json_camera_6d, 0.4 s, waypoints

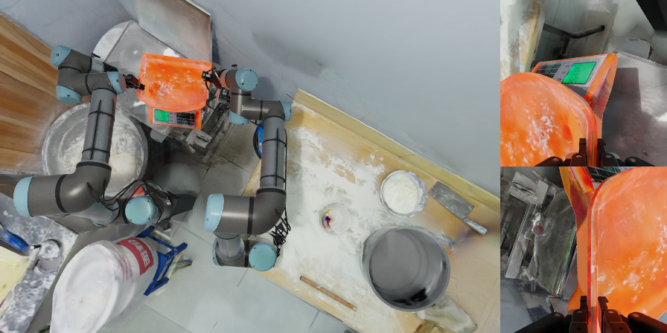R -179 -370 1256, -56 -24 79, -79 -15 -60, 14. L -462 -335 1248, 61 14 78, -78 -3 62, 12. Camera 1458, 0 -8 -100
{"right": {"position": [-0.179, -0.370, 1.256], "rotation": [-0.265, 0.958, 0.105, -0.785, -0.151, -0.600], "gripper": 0.014}, "left": {"position": [-0.462, -0.335, 1.248], "rotation": [-0.106, 0.990, -0.094, -0.783, -0.025, 0.621], "gripper": 0.012}}

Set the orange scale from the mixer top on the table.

{"right": {"position": [-0.027, -0.290, 1.252], "rotation": [-0.316, 0.942, 0.112, -0.777, -0.190, -0.600], "gripper": 0.000}, "left": {"position": [-0.310, -0.269, 1.247], "rotation": [-0.154, 0.983, -0.097, -0.781, -0.061, 0.622], "gripper": 0.000}}
